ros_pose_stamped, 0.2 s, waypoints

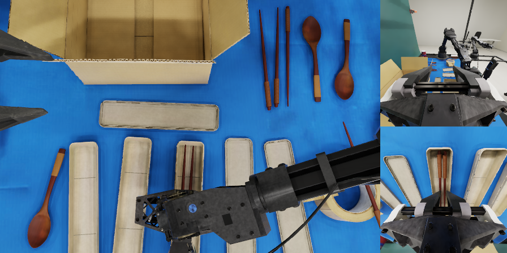R -148 10 24, 0 0 -100, 4 100 0, 12. L -3 180 298, -1 -100 -1, -100 1 3, 61. Camera -135 12 681, 21 -2 -98, 1 -100 2
right_pose: {position: {x: -0.1478, y: 0.0103, z: 0.0237}, orientation: {x: 0.019, y: 1.000, z: -0.001, w: 0.001}}
right_gripper: {position: 0.0117}
left_pose: {position: {x: -0.0031, y: 0.1796, z: 0.2985}, orientation: {x: 0.509, y: -0.497, z: 0.485, w: 0.507}}
left_gripper: {position: 0.0606}

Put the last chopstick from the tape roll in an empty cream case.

right_pose: {position: {x: -0.1475, y: 0.0090, z: 0.0345}, orientation: {x: 0.022, y: 1.000, z: 0.002, w: -0.002}}
right_gripper: {position: 0.0109}
left_pose: {position: {x: -0.0031, y: 0.1794, z: 0.2985}, orientation: {x: 0.510, y: -0.497, z: 0.485, w: 0.508}}
